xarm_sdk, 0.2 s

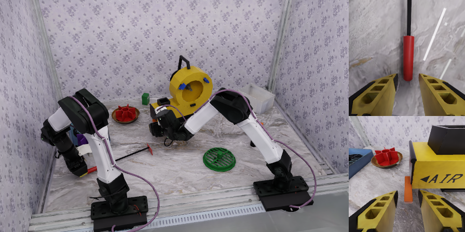R 418 119 58, 88 27 -38, 30 -95 1, 37. L 206 448 25, 4 -27 -96, -94 -33 6, 38. Camera -735 226 941, 80 -13 -58, -16 -99 0
right.set_servo_cartesian([418.1, 119.3, 57.7, 179.0, -67.5, 18.4])
right.set_gripper_position(342)
left.set_servo_cartesian([205.9, 448.5, 24.8, 176.7, -15.3, -69.8])
left.set_gripper_position(349)

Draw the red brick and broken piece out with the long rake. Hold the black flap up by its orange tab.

right.set_servo_cartesian([418.1, 119.3, 57.7, 179.1, -67.6, 18.2])
right.set_gripper_position(341)
left.set_servo_cartesian([206.7, 447.5, 18.7, 176.1, -15.1, -69.3])
left.set_gripper_position(354)
